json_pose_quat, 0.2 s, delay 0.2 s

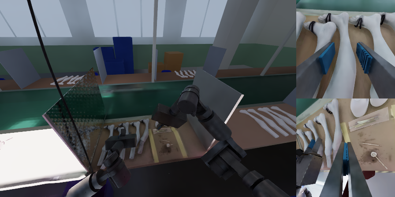R 434 -60 129, 24 31 -92, -10 -94 -34, 0. L 455 137 25, 78 3 -63, 9 -99 7, 39. Base. Camera 54 -1 585, 82 1 -57, 1 -100 1
{"right": {"position": [0.434, -0.060, 0.129], "rotation": [0.165, -0.978, 0.068, -0.111], "gripper": 0.000}, "left": {"position": [0.455, 0.137, 0.025], "rotation": [0.010, 0.901, 0.057, 0.431], "gripper": 0.039}, "base": [0.000, 0.000, 0.000]}

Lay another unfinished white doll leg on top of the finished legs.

{"right": {"rotation": [0.166, -0.978, 0.069, -0.111]}, "left": {"position": [0.455, 0.136, 0.045], "rotation": [0.010, 0.901, 0.054, 0.431]}}
